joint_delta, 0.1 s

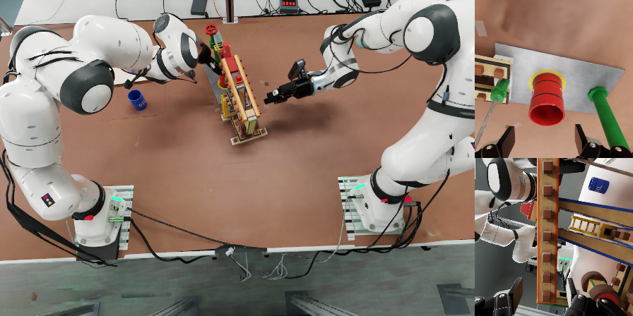R joints 6 26 11 -135 87 94 -85, 341 -130 187, -30 95 1, 23 8 -97, 56. L joints -51 29 12 -111 -54 163 -115, 556 61 135, 26 -43 -87, 85 52 0, 73. Camera -257 11 1030, 39 -1 -92, -5 -100 -1

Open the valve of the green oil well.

R510496519495525521502499 L500500500500500500500499
